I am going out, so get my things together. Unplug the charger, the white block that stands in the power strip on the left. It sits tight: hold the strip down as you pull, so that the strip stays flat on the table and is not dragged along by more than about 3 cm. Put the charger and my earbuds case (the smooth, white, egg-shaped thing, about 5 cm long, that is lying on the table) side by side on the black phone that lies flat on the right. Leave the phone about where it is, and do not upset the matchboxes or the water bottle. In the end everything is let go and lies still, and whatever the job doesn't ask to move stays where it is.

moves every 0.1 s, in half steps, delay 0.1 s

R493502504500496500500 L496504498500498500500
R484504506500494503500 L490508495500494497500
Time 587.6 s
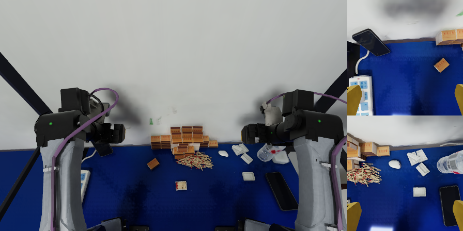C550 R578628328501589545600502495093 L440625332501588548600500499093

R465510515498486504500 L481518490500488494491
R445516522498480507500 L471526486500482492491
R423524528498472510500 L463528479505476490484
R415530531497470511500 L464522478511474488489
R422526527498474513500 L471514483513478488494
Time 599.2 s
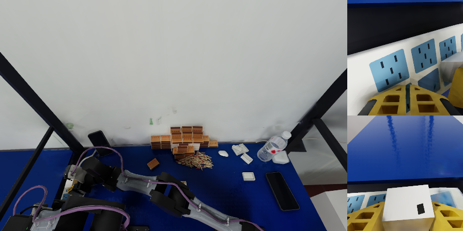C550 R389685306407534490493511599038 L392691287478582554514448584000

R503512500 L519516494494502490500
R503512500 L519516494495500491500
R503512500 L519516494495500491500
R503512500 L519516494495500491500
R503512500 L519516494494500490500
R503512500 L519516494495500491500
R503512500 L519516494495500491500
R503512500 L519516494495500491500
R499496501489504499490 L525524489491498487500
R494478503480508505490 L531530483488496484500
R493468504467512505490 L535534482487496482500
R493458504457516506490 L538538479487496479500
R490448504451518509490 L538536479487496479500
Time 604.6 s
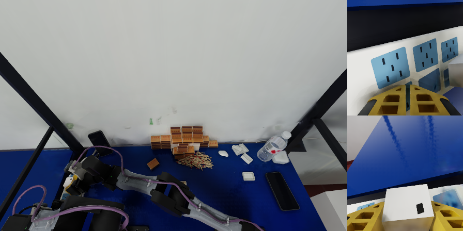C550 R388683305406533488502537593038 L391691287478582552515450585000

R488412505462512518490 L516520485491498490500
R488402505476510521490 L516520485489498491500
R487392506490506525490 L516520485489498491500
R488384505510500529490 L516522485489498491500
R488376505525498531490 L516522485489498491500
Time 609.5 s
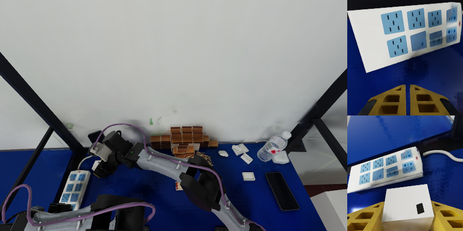C550 R427669318422562495515527595038 L403675279485587547512454588000

R591506515497506476490 L481462509512500516500
R597508510496506474490 L481462509512498516500
R612514505495506470490 L481462509512498516500
R593510505494506476490 L481462509512498516500
R596510505494506476490 L481462509512498516500
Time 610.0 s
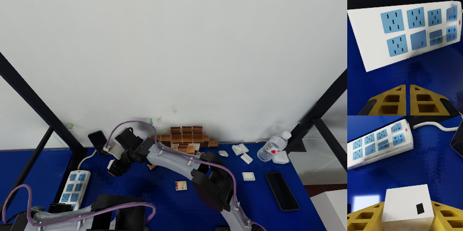C550 R441670320429571495520527594038 L403675279485587547512454588000

R600512504493506474490 L481462509512498516500
R615518499492506470490 L481462509512498516500
R598514501493506474490 L482466510510500515500
R599512500493508477490 L490478509508500509500
R604514496491508475490 L494490508504500504500
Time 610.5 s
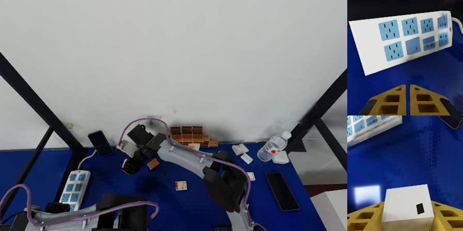C550 R454672321436577495525527593038 L401671280480584550514452586000

R618516494489508472490 L496496504
R598510496491508475490 L496496504
R599510497490508477490 L497496503
R605514492490508477490 L496496504
R620518490487510474490 L496496504
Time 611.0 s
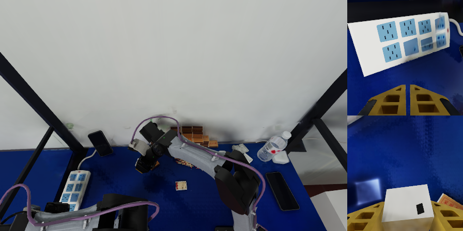C550 R468673323443582494531528591038 L401671280480584551515452586000

R602514492489508475490 L496496504
R601510490490508477490 L496496504
R604510488487508477490 L496496504
R620512484486512475490 L497496503
R603510486487510477490 L497496503
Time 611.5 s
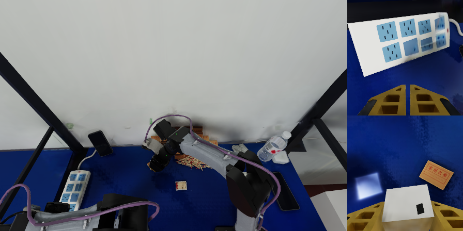C550 R484674325450587495539528588038 L401671280479584551515451586000

R603510480487512477490 L499498501
R606512478487512477490
R620514476483514475490
R603510478484512476490
R602508473484512476490
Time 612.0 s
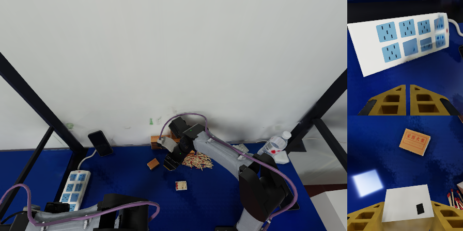C550 R500674327456590496549527583038 L401671280479584551515451586000

R605510468484512476490
R618510464482514476490
R602508468483514478490
R601510463483514478490
R603510456480514478490
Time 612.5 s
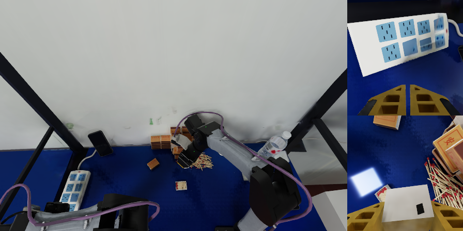C550 R516674327463593499558525577038 L401671280479583551514451586000

R615510451479516476490
R597508456481514479490
R595506450480514480490
R598508445479514479490
R611508438476518479490
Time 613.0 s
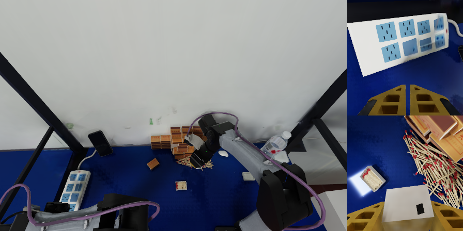C550 R529674327468595500567523571038 L401671280479583551514451586000

R592506444477516480490
R589506437477514480490
R590506433476514482490
R602506425474518480490
R611504423473522479490
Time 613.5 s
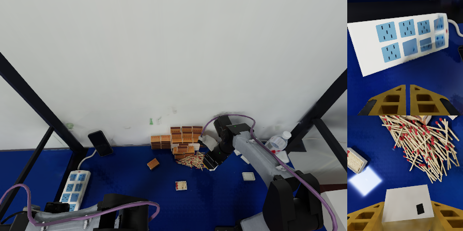C550 R548674324476597501578519560038 L401671280479583551514451586000

R604504418471520480490
R595504415470518481490
R594504410470518481490
R590504406468520483490
R582502408470518484490
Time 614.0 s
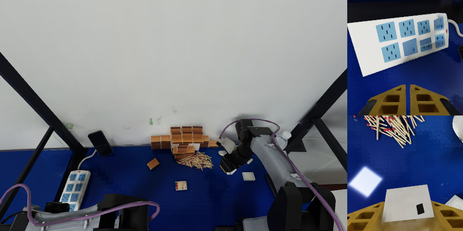C550 R564674319484599501587514547038 L401671280479583551514451586000

R579502405470518484490
R579502403468518485490
R568502405468516488490
R569500406468514488490
R569500406468514488490
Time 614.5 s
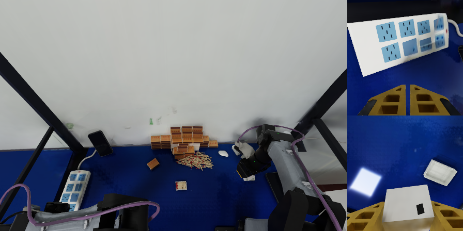C550 R582673312492600498594508532038 L401671280479583551514451586000

R560500409469514490490
R563500412471512488490
R564500416472510490490
R563500420474510491490
R568500429475510490490
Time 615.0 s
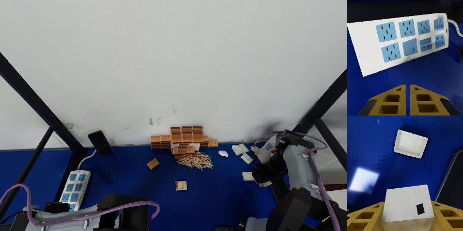C550 R597673304501600494598500521038 L401671280479583551514451586000

R570502440477506489490
R572502452479506489490
R580506463481504488490
R587510471484504485490
R568510474485502489490
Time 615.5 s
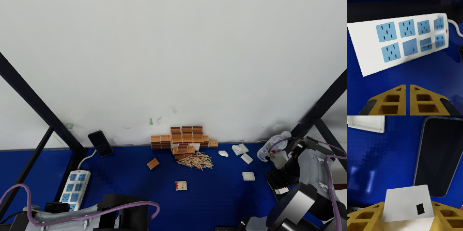C550 R612674300509599491599492515038 L401671280479583551514451586000

R559516476485502489490
R552518480486500491490
R546518480486502494490
R539522478488502495490
R531522478486502496490
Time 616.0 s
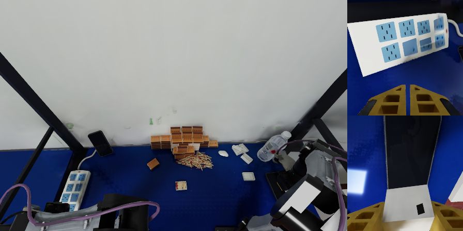C550 R622678300516598491598486515038 L401671280479583551514451586000

R524522479487502498490
R514520477484502501490
R506522473484502503490
R499524469484502503490
R496528469484502506490
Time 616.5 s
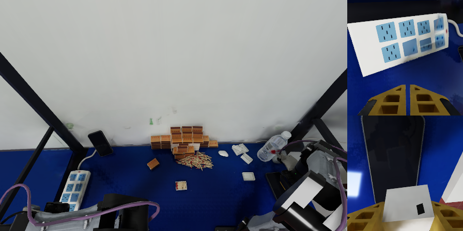C550 R625679302519598492597482515038 L401671280479583551514451586000

R492528464483504508490
R487532461481504509490
R485536460481504509490
R484534458481504509490
R484530461481504509490
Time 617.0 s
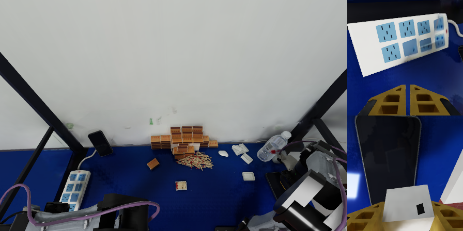C550 R626681302520598493597481515038 L401671280479583551514451586000

R485524460481504509490
R485522460480504510490
R482522459480504510490
R482522459480504510490
R484520461480504510490
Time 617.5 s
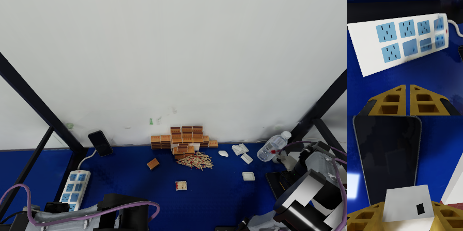C550 R626682302520598493597481515038 L401671280479583551514451586000

R484520461480504510490
R484520461481504509490
R484518461481504509490
R484518461481504509490
R484518461481504509490
R484518461481504509490
R484518461481504509490
R484518461481504509490
R484518461481504509490
R485518465484504509490
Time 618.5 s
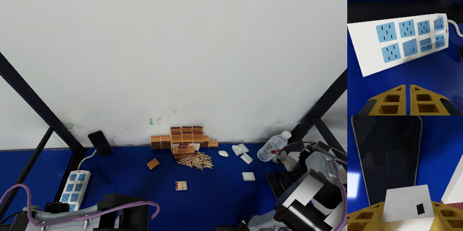C550 R626683301520598491597481515038 L401671280479583551514451586000

R485514471487502509490
R486506478490502506490
R488502484494500505490
R487502485494500505490
R488502487494500505490
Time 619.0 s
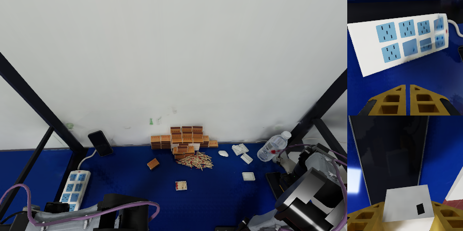C550 R626684299519597487598483515038 L401671280479583551514451586000

R488502487494500505490
R488500489494500505490
R487500488494500505490
R488500489494500505490
R488500489494500505490
R488500489494500505490
R488502489494500505490
R488500489494500505490
R489500491496500504490
R491500492
R492502494
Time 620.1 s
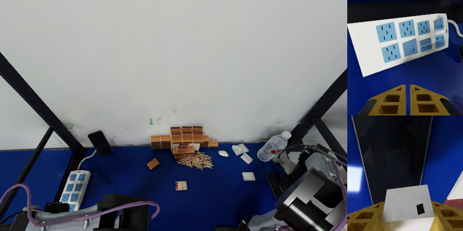C550 R625684298518597486598484515038 L401671280479583551514451586000

R492502494
R492502494
R492500494
R492500494
R492500494
R493500495
R493502495
R493500495
R493500495
R493506493494500505490
R492512488491500508490
R492520488490500509490
R492520488490502509490
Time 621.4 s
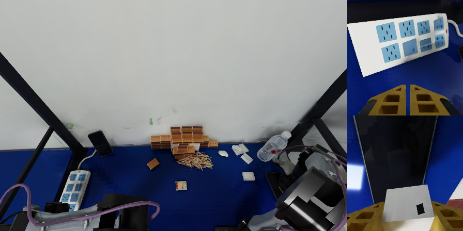C550 R625686297515597483598487515038 L401671280479583551514451586000

R495518488491502508490
R495516488491502508490
R496510490493502507490
R496510493494502505490
R496510493494502505490
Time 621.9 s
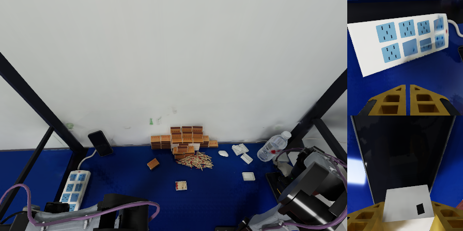C550 R624690296512597479598492516038 L401671280479583551514451586000

R497508494494502505490
R497504494496502504490
R499500496
R500496497
R499496496
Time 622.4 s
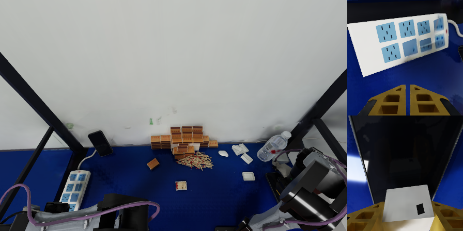C550 R624691296510597477599494516038 L401671280479583551514451586000

R500496497
R499496496
R499496496499502501538
R500496497499502501538
R500496497499502501534
R500496497
R500496497
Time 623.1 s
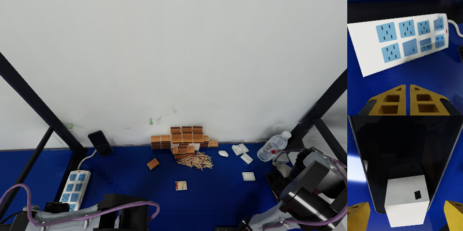C550 R624691296510597477599494516075 L401671280479583551514451586000

R500496497
R500496497
R499496499
R501496501
R503496503
R503496503
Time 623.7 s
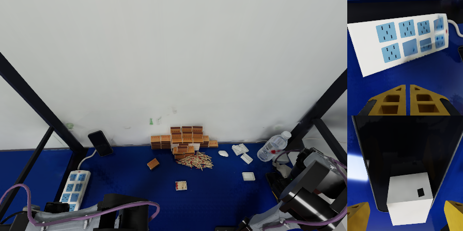C550 R623691295509597476599495515075 L401671280479583551514451586000

R504496504
R504496504
R504496504
R504496504
R504496504
R504496504
R504498504
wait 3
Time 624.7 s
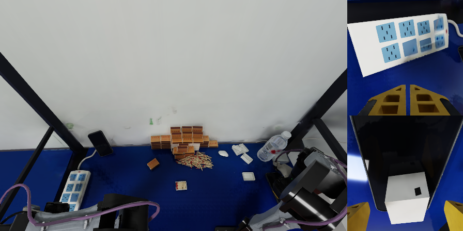C550 R624690295509597476599495515075 L401671280479583551514451586000

hold
R500494500501500499500
R500488500502500496500
R501474501506500492500
R501462501509500486500
R498446504514498482500
R494434508520496480500
R479434513519490483500
R468440518521486487500
R450452528522478494496
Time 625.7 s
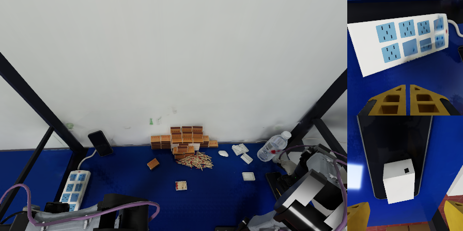C550 R624678297521597487597481516074 L401671280479583551514451586000

R437464537521472500500
R422480548521464508494
R412494554520458517500
R427502541516466515500
R427504544517464517500
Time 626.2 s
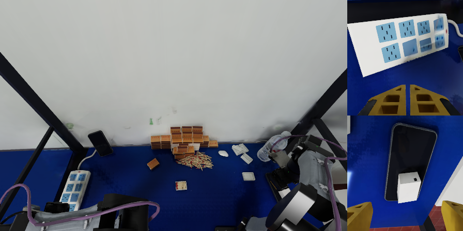C550 R614674306520598500593481532069 L401671280479583551514451586000

R422504551519462518500
R426502550517464517500
R425502557520462517493
R423502561522460518493
R430502557522464515500
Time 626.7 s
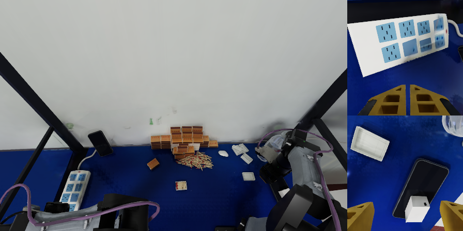C550 R604675314512599507587486548062 L401671280479583551514451586000

R430502565523462517500
R429502574526460517500
R435504571525462516500
R432504580526462517495
R430500584527462519495
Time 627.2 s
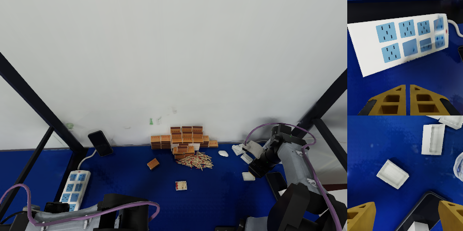C550 R593676322501599514577490563060 L401671280479583551514451586000

R433496584529464517500
R430494589532462517500
R428492594533460519500
R436492584530464516500
R436496584530466516500
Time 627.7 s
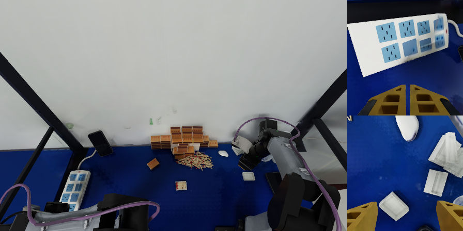C550 R582679333489597520563491577058 L401671280479583551514451586000

R436500581530468516500
R446498569527472516500
R448502565526476514500
R453502561526478511500
R454502557526480511500
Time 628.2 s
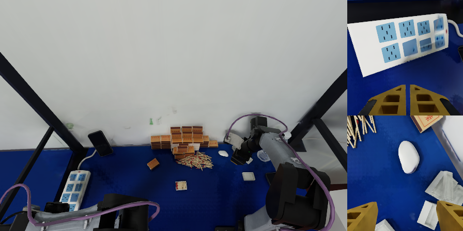C550 R575682341482595524555490583058 L401671280479583551514451586000

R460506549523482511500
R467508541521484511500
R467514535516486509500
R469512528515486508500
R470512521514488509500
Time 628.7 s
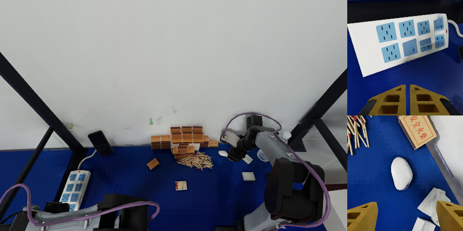C550 R572684346479594528551486585058 L401671280479583551514451586000

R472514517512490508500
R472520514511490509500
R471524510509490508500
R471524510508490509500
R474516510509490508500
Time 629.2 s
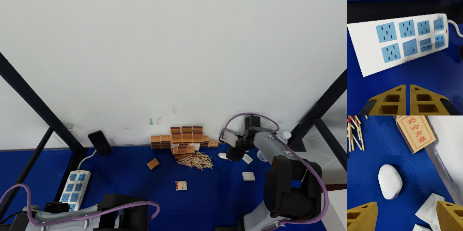C550 R572686347479593529551485585058 L401671280479583551514451586000

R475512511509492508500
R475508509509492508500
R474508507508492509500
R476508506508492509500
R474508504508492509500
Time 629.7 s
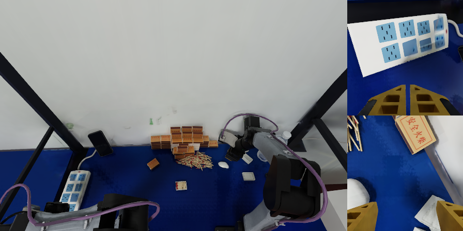C550 R572687347479593530551484585058 L401671280479583551514451586000

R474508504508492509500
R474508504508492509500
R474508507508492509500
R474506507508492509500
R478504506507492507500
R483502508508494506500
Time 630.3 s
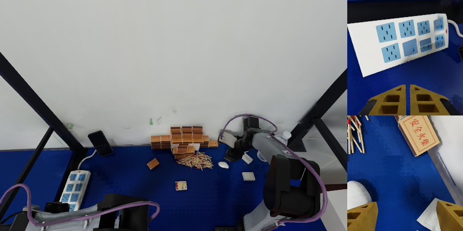C550 R571687347478593530550485585058 L401671280479583551514451586000

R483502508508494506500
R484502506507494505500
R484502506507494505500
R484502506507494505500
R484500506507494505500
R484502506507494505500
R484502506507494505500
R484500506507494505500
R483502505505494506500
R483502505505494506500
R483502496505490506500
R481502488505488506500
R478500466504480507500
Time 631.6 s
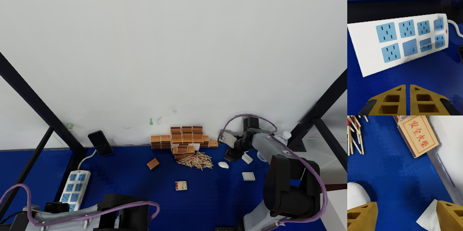C550 R570689346477593529548485586058 L401671280479583551514451586000

R477498453504478507500
R480488459507478507500
R481480463508480509500
R483480466508482509500
R485488462505484509500
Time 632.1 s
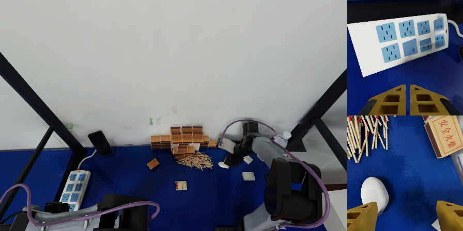C550 R568690341473593526540487591058 L401671280479583551514451586000

R486490464504486507500
R486488469504486507500
R486486478504490507500
R486488478504492507500
R487490477504492507500
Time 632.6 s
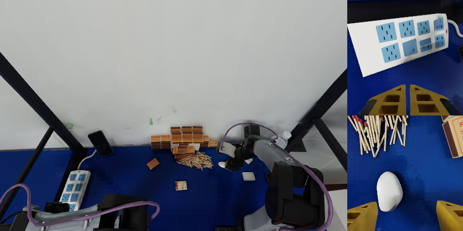C550 R568690337470593523536488593058 L401671280479583551514451586000

R487492474502492509500
R488490478504492507500
R488490484504494507500
R488488487505496506500
R489486491505496506500
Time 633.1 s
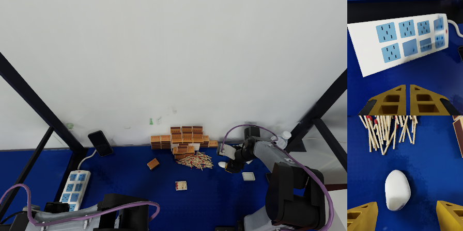C550 R567691334469593521534490594058 L401671280479583551514451586000

R489486491505496506500
R489486491505496506500
R489486491505496506500
R489486491505496506500
R489486491505496506500
R489486491505496506500
R492488494505498506500
R495492497
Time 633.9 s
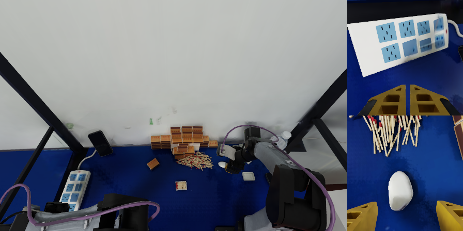C550 R566689334467592523533488594058 L401671280479583551514451586000

R497498497
hold
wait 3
R497506500496500501500
R496514498492498500500
R494524500486498499500
